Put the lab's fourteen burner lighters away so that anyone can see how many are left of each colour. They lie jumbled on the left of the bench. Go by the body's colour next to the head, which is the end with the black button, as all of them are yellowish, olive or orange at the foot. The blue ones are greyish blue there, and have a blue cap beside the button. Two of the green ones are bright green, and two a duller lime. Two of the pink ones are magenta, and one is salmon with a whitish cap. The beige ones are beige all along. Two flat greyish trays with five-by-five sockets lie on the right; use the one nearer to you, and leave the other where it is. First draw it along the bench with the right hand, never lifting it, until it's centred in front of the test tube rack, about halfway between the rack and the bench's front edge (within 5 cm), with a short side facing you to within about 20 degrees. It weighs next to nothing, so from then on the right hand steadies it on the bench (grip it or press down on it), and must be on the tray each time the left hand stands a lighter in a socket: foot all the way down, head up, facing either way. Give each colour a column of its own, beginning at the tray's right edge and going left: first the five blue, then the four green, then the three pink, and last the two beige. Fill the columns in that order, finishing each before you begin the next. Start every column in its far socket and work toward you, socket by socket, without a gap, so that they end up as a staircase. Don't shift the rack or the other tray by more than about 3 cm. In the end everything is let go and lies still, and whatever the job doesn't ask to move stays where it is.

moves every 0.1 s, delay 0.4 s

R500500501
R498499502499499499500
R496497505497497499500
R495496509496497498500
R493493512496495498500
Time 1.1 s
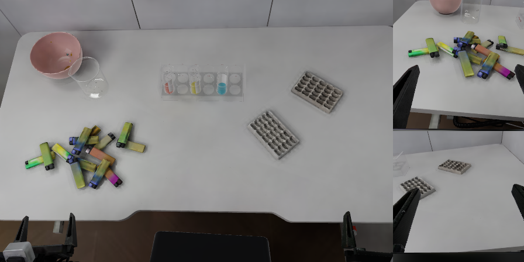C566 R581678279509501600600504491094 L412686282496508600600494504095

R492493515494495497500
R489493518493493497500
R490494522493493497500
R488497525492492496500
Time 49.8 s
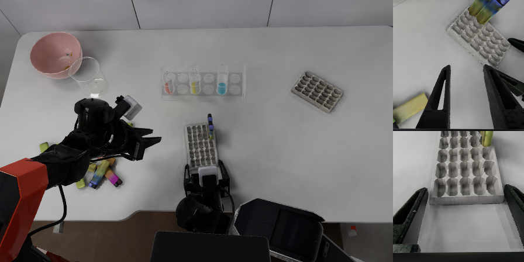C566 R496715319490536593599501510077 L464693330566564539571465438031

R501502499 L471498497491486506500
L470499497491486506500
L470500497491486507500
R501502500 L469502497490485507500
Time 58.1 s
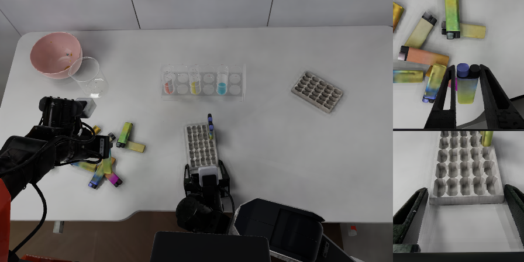C566 R496715319490536593599501510077 L441690324535585540593474475022

R501502499 L531499500511516495490
L531500499511516495490
L530502500511516495490
L531504499511516496490
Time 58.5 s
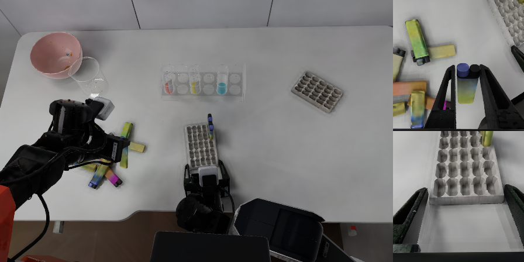C566 R496715319490536593599501510077 L453688326550574545583473452022

L531507500511515496490
L531508499510516496490
L531511499510516496490
R501502499 L531512500510515496490
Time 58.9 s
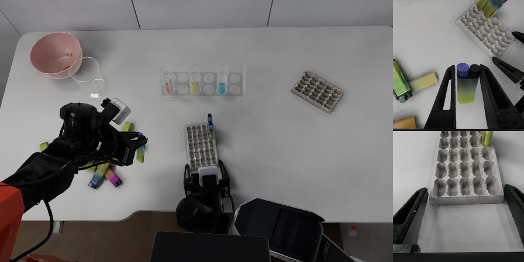C566 R496715319490536593599501510077 L464685327565561545569478431022

L531514499510515496490
L532515499510515496490
R501502500 L532516499510515496490
L532517500510515496490
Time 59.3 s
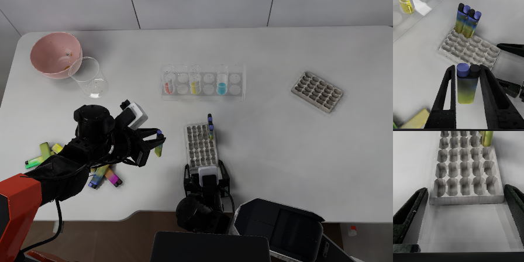C566 R496715319490536593599501510077 L477685327580546540549490413022

L531519500510515496490
L528520500509513497490
R500502499 L519518500505509499490
L517517500504508499490
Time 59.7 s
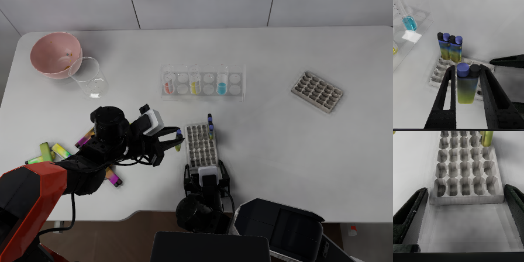C566 R496715319490536593599501510077 L487686328589534532533503406022

L516512501506508498490
L515512501506507498490
R501502500 L512513501504506499490
L510512500502503500490
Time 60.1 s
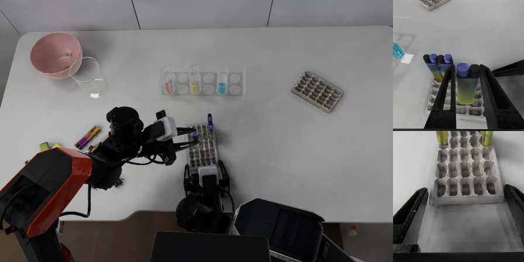C566 R496715319490536593599501510077 L494689328594526522520513403022

L509511501
R500502499 L509510500
L508509501
L508509501
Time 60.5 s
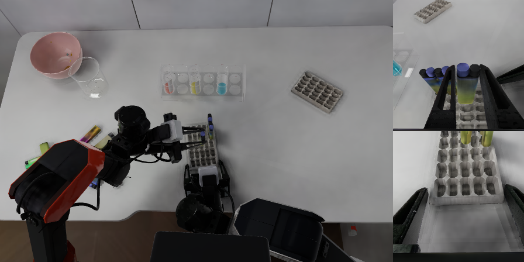C566 R496715319490536593599501510077 L498692329596522517513520403022

L506507500
R501502500 L504506499
R501502500 L502504499
L502503499
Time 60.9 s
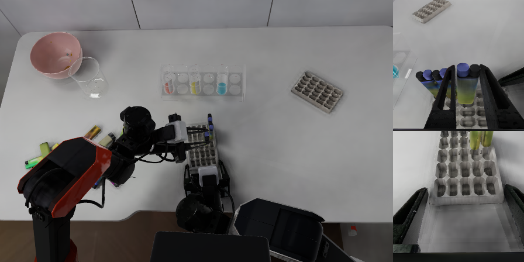C566 R496715319490536593599501510077 L500694330596522517513520403022

L502502499
L502502499
R500502499 L502502499
R500502499 L501501499
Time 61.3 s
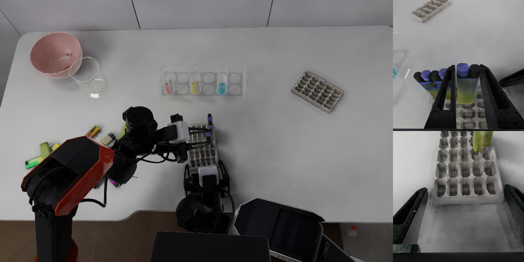C566 R496715319490536593599501510077 L501695329596523517512520403022

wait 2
R501502500
hold
R501502499
R501502499 L505503502499501502490
R501502499 L509506503498502504490
L508506503498502503490
L504506501
R501502500 L501507500
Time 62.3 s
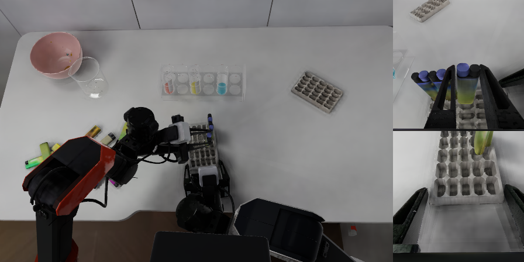C566 R496715319490536593599501510077 L502695330596524516511519402022

L500507500
L501505500
R500502499 L501505500
L501505499500500500490
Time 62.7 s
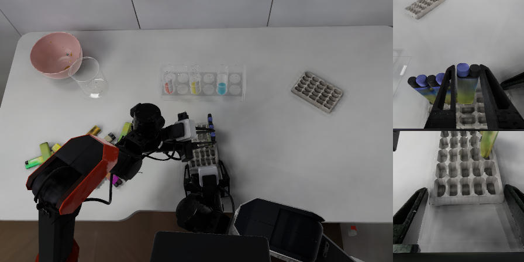C566 R496715319490536593599501510077 L504697330596526515510518402022

L501505498
L500505498498500498490
R501502499 L499504498497500498490
L498505501494500497490
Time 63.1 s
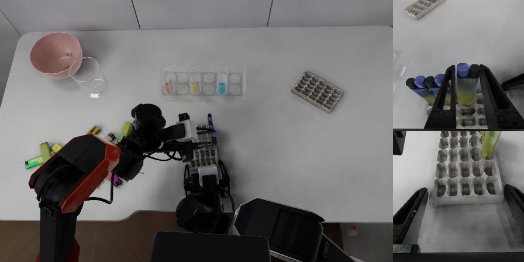C566 R496715319490536593599501510077 L504697330596525514510519402022

R501502500 L497505505492500496490
L497505504493501498490
L497506503495500499490
L497504503496500498490
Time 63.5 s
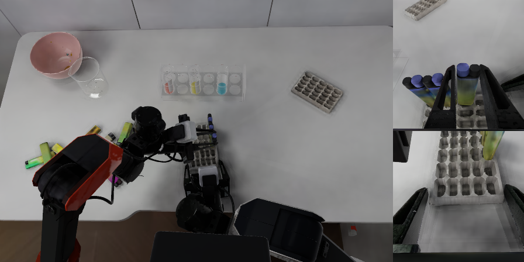C566 R496715319490536593599501510077 L504698330596523515512515402022

L497504502497501498490
L498503501
L498503501
R501502499 L499502500
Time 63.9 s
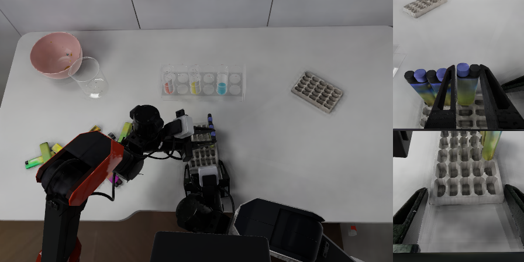C566 R496715319490536593599501510077 L504698332597520513512508401022

L499502500
hold
hold
hold
